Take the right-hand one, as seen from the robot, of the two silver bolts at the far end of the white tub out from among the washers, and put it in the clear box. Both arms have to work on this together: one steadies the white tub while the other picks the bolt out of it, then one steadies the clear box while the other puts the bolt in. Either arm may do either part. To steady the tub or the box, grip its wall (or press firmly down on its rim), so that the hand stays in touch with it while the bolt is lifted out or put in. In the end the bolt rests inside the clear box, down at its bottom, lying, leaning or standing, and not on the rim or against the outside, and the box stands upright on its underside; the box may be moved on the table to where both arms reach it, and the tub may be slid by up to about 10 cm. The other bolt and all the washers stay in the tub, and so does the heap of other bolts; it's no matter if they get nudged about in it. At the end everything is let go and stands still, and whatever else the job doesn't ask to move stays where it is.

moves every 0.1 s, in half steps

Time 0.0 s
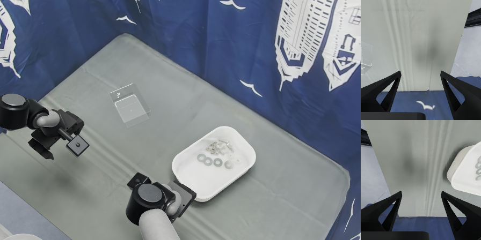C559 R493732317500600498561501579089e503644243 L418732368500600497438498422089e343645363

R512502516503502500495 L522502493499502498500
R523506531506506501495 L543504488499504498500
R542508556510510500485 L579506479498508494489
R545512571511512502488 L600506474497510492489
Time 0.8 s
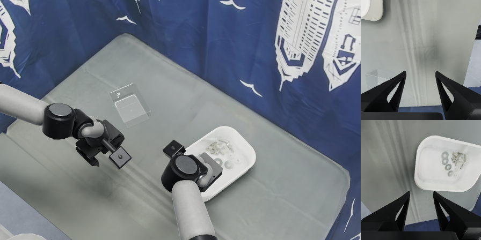C559 R513734342503599513573489568049e506654256 L451735361507600494430501429064e368658371

R551512589514512502481 L617506463497510492488
R550518585514512502488 L615508465497512492492
R552514588516512501481 L616510462494512492488
R554514590516512501488 L616508462494512492492
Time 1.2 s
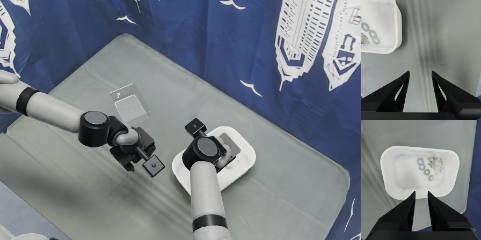C559 R526736359505597523579482559024e506662267 L474737356512599492426504433048e387664370

R546522583513512501484 L615508460496514491487
R540528575510510500491 L615506457496514491492
R521538552507504502500 L608512460494512492488
R507544530 L603518461495512494493
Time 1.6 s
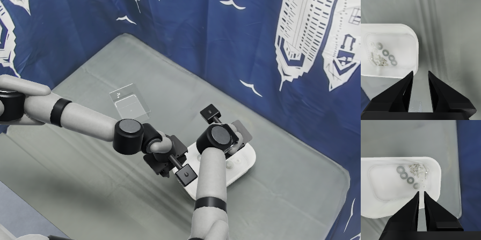C559 R535741372506596529582479553010e503669278 L496739351517598490421508439031e403669364

R497530512 L565532467496508498493
R497514502 L533542471
R497500502 L513528483
R498498504 L502514496
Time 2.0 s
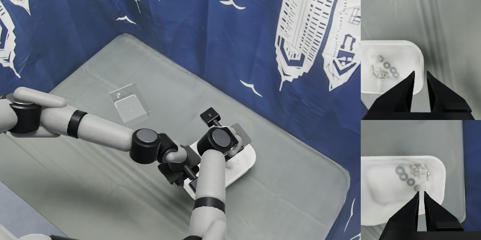C559 R534745372505596528582480553010e502671279 L503744346517598487420506441027e411673360

R498498504
hold
R498498504
hold
hold
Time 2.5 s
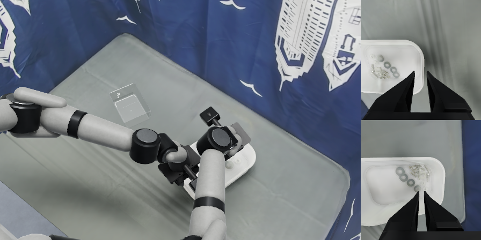C559 R534744372505596529582480553010e502671279 L503744347517598487419507441027e411673360

hold
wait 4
L496514505
L491528512
L492536509500498500495
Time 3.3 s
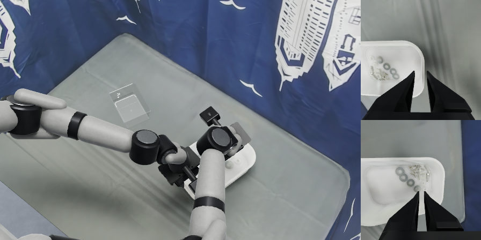C559 R534744372505596529582479553010e502671279 L503747347518597487419508442026e410675359

L492538509500496500495
L495536504500498500494
L497534500
R499518506 L497520500500500503490
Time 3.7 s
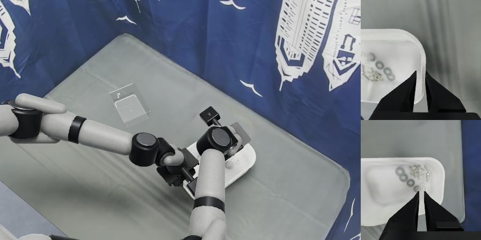C559 R534744373506596529582479553010e502672280 L502754349518598488421508440017e410678359

R497534512 L500506493498502501491
R495548514 L502498493500502500493
R490556510 L500498497500500500495
R495548506 L485498486500500500495
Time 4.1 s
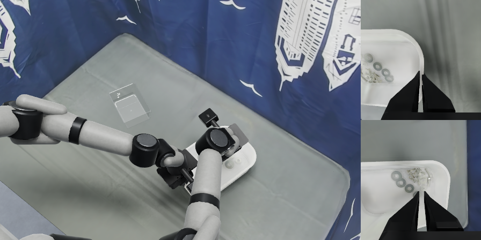C559 R534752376506595529582479553010e499675284 L502754348519598488420508440003e409679359

R495542504 L469500475
R499534498 L459502468
R498532497 L455506476
R498526497 L472506489498498504505
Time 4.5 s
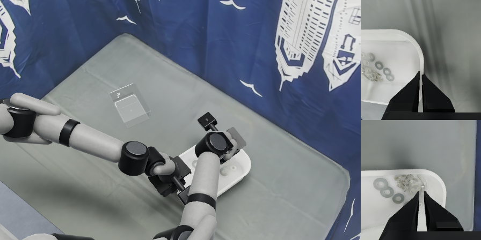C559 R533758376506595529582479553010e497678286 L497753343520597489419509442003e405679360

R500522497 L488504497
R500514497 L493502498
R500508497 L493504500
R500506497 L494504499
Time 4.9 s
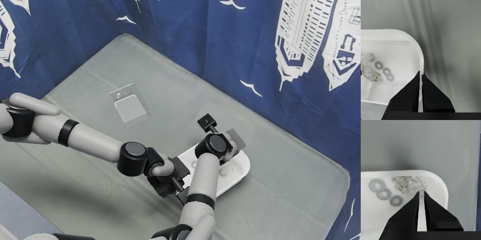C559 R533760376506595529582479553010e497679287 L496753343519597489419509442003e405679360

R500504497 L493502498
R499504496 L494502499
R501504494 L497502500
R500504497
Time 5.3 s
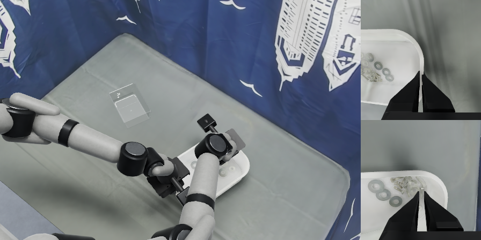C559 R533760376506595529582479553010e497679287 L496754342519597488420508441003e405679360

R499504498
hold
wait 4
R508502491
R515504487
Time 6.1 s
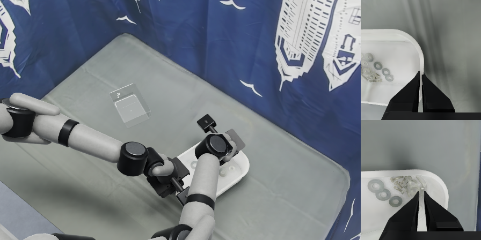C559 R533760376505595529581479554010e497679286 L496754342519597488420508441003e405679360

R517508485
R517508485
R508508491
R505506496
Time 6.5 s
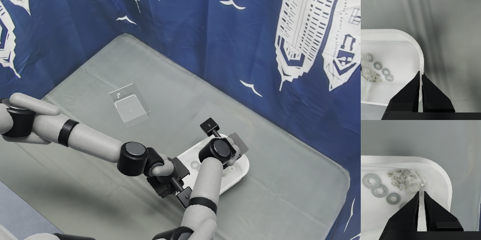C559 R535762374505596529582479554010e497680286 L496754342519597488420508441003e405679360

R504502499
hold
R504498502
R503498500
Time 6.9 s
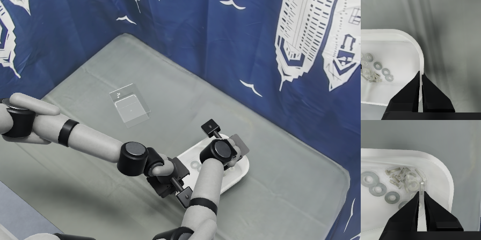C559 R536763373505596529582479554010e497680286 L496754342519597488420508441003e405679360

hold
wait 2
R501502504
R502504506
R499506506
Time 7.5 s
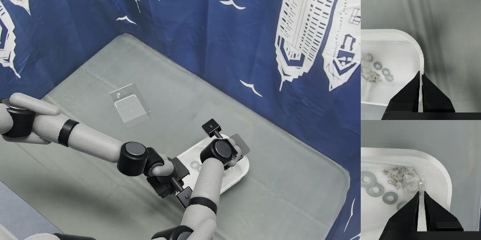C559 R537763374506596529582479553010e496680286 L496754342519597488420508441003e405679360

R497506502
R498504501
hold
hold
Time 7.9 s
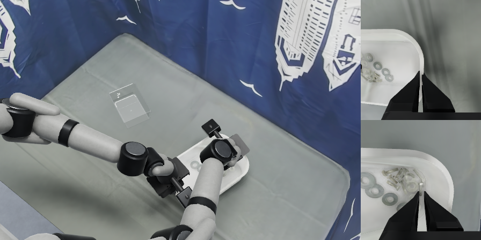C559 R537763374506596529582479553011e496680287 L496754342519597488420508441003e405679360

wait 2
R498502501
R499504498
R499504498500500500495
R500502500500500500495
R500500500500498500495
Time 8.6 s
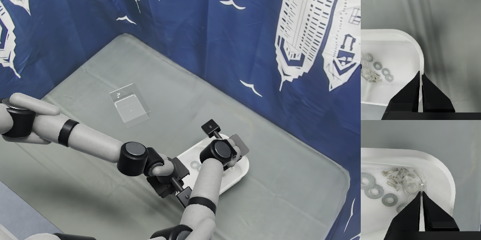C559 R536764374506596529582479554004e496681287 L496754342519597488420508441003e405679360

hold
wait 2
R501494502498500501505
R504490505
R506482505
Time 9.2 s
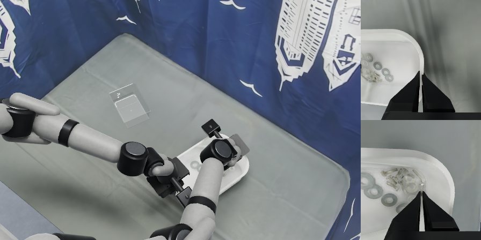C559 R537764374506596529582479554004e496680287 L496754342519597488420508441003e405679360

R505472506
R504456505
R500444503
R489432488
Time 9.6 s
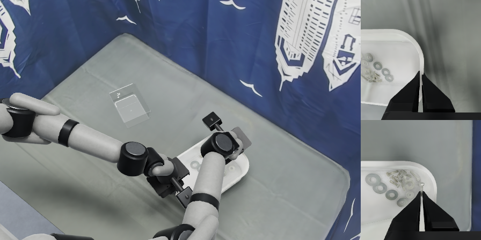C559 R536755375506595530582479554004e498677285 L496754342519597488420508441003e405679360

R478426477
R479436475
R488450477
R494478482
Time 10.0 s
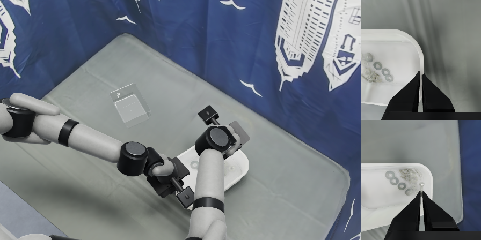C559 R533743373506595530581478554004e502671278 L496754342519597488420508441003e405679360

R496496491
R494502495
R494504495
R494504495
R495502496
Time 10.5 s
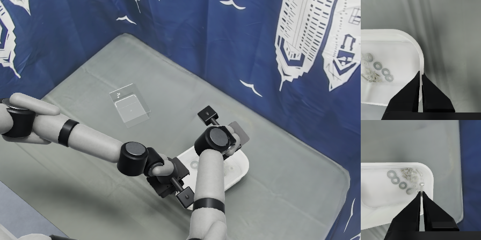C559 R533743372506595529581478554004e502670278 L496754342519597488420508441003e405679360

R498500497
hold
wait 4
L500500500500500500519
L500500500500500500519
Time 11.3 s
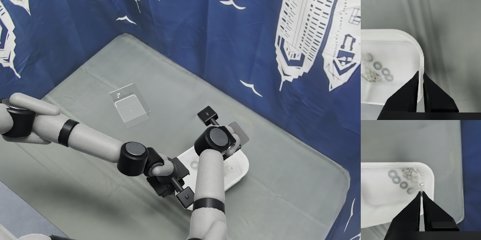C559 R533743372505596529582479554004e502670278 L495754342518598488420508441014e405679360

L500500500500500500513
hold
hold
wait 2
R480500510501502504500 L497476502
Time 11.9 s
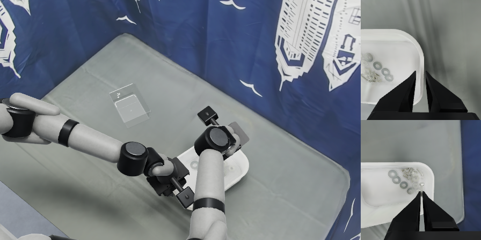C559 R533743371505596529582480553004e502670278 L495754343518598488420507441021e404679361

R460500520502504509500 L495452504
R441500531504504512500 L485428523499502496505
R428498541505504514500 L474418542498502494505
R428498541505506514500 L455450583496502495500
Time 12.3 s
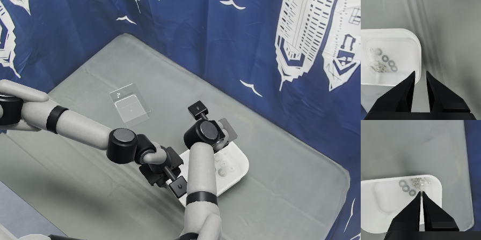C559 R522743376498596528586487550004e501672281 L491741347520597486418508443025e397673366

R432498540505506514500 L443482604495504494500
R435496540505506514500 L430504611492504496500
R435496540507506512500 L430504607491504494500
R434496541507508512500 L436498602491506492500
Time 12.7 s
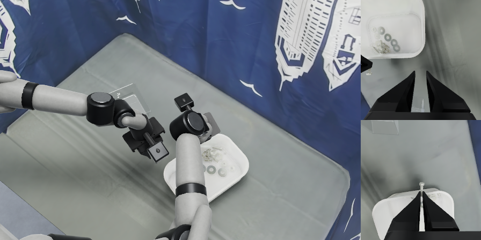C559 R509743382490595530589495546004e498676286 L479740368524595480416510446025e381668371

R432498540506508515500 L435502600490506493500
R432496540506506515500 L432504603491504494500
R437496539505506514500 L432504600491504494500
R434496539505508514500 L435502597491504494500
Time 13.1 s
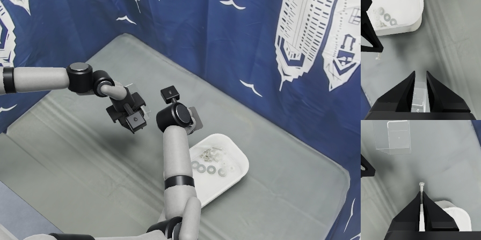C559 R495743388482593533591503542004e494680291 L466740388527592473414510449025e371667372

R435496540505508514500 L436502599491504494500
R436500537505508514500 L437500596491506492500
R437500536505508514500 L438500595491506492500
R436500535503508515500 L441502588490506493500
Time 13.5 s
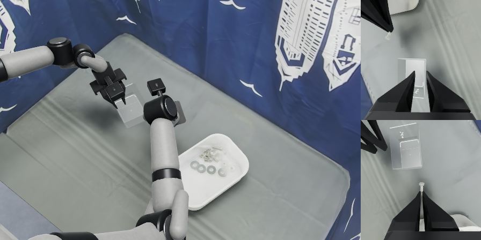C559 R482742395474590536592512538004e488685296 L452739410531589467413512451025e370668372

R436500535503508515500 L447504584490506493500
R444498532504508512500 L473520547494506495500
R451500528503508510500 L488536521498504497500
R476500518502506506500 L505526496498506497500
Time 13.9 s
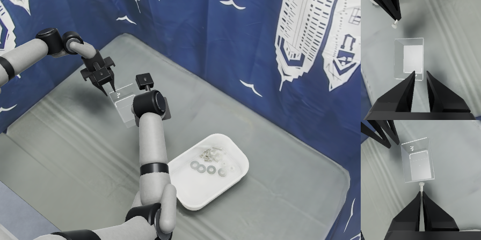C559 R471742400468587538592519534004e483688301 L445743421532587463413512452025e377672373

R494500509 L508510491
R505500504 L506498498
R507500502 L504496502
R507500502 L506496501
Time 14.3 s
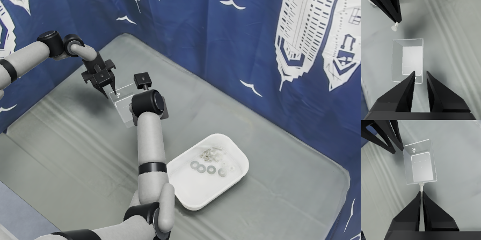C559 R471742401468586538592519534004e482689301 L445744420533586462413512453025e379673372

R505500504 L504496499
R502500503 L503498500
hold
hold
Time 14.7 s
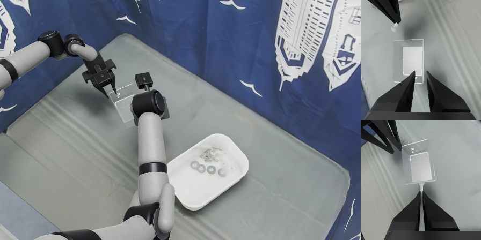C559 R471743401468586539592519533004e482689301 L445743420533586462413513453025e379673372

hold
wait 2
L500518500
L499536498
L501544492498502501495
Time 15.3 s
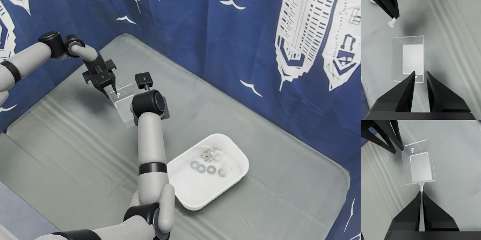C559 R471742401468586539592519533004e482689301 L445746421533587463412513454024e382675372

L502546489497502500495
L504538489497500500494
L506536491
L502524493497502500491
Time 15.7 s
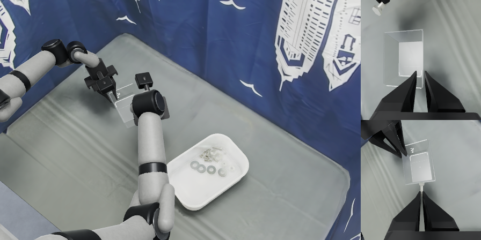C559 R471742401468586539592519533004e482689301 L445753421533587463412513454016e387679370

L503514488497502500491
L506510488497502500493e501494502
L503502500500498497495
L501496504502498499495e495490504
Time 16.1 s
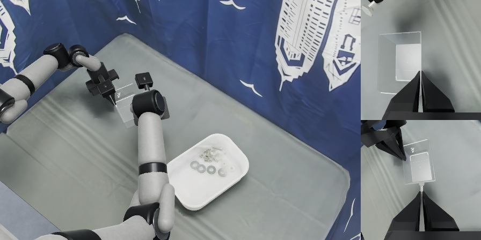C559 R471742401468586539592519533004e482689301 L446755419531587461411512455003e389681370

L500496503
L498498507
L498500504
L499502481500500500505
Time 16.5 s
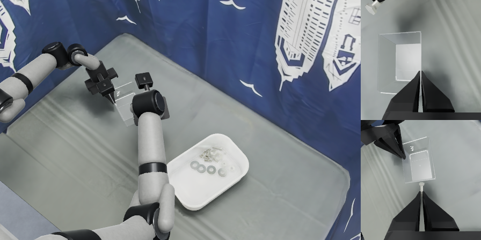C559 R471742401468586539592519533004e482689301 L446754419532586462412513455003e389678370

L494502462
R484508509 L491500454497498500500e548412497
R484508509 L477492479503494500500e555436484
R469514513 L480490473504494502500e610460454
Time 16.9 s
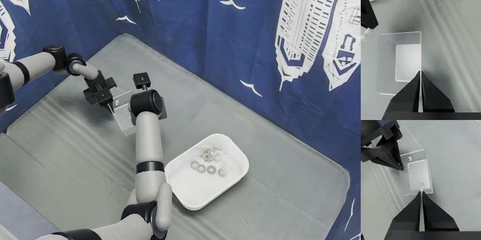C559 R469744402468586539593520532004e480690302 L443755411533586461412512454003e396666369

R463524520 L492492469501500502500
R468518514 L512492469502502499500e554476485
R465520513 L519496471498506497500e509464513
R478512511 L505498486
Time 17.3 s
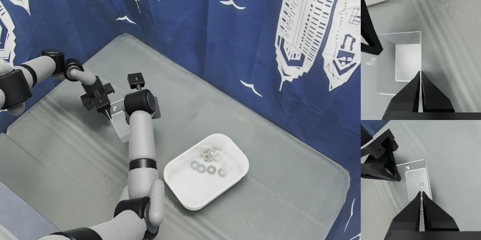C559 R464748405468586539593520532004e477691305 L443755405532586459412511455002e407661367

R485506506
R494500502
hold
hold
R490514503
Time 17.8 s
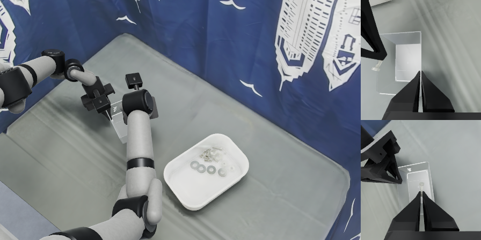C559 R463749406468586539593520532004e475691306 L444755405532585459411512455002e406660367

R482530506
R476544505500498500500
R475546503
R476542505500498500500
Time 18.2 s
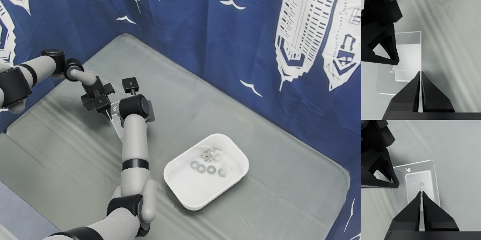C559 R459756407468586539592519533004e472693307 L444755405532586459411512455002e406660367

R475538506
R482522503
R491506502
hold
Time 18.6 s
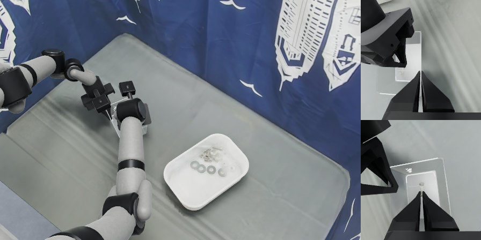C559 R456760407468586539592520533004e470694308 L444755405532586459411512455002e406660367

hold
hold
hold
R500500500502498499514
R499502498502498499512
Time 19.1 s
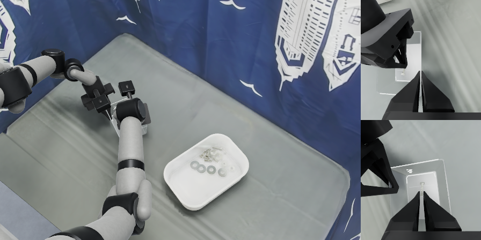C559 R456760407468586539592519534011e469694308 L444755405532586459411512455002e406660367

R499500498500500500507
hold
hold
hold
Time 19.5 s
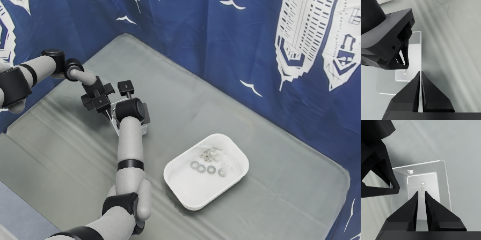C559 R456760408468586539592519535015e470694308 L444755405532586459411512455002e406660367

R509482498
R518466494
R523456491
R524450489
